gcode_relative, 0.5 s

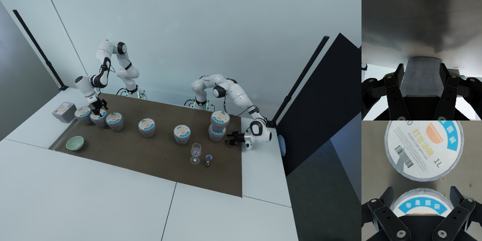R 561 -369 168, 0 26 -97, 100 -2 0, 88. L 475 711 36, -19 -80 -57, 98 -19 -6, 64. Camera 1379 522 1171, -66 -16 -74, -24 97 0

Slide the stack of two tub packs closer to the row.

T1 G91 G1 X0.3 Y0.0 Z0.1
T2 G91 G1 X-0.9 Y-5.3 Z-11.5 A-0.3 B-0.2 C0.1 S64.4
